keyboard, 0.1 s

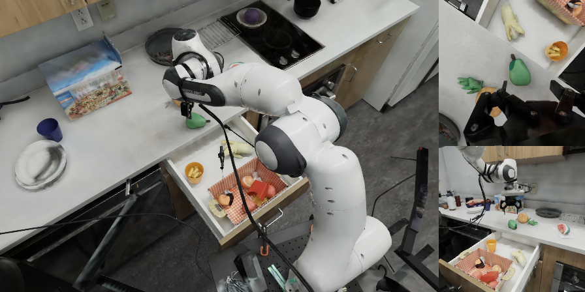R -98 929 767, 1 100 1, -34 1 -94, 87. Camera 1239, 0 84 54, 100 0 0

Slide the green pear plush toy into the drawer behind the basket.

> w1
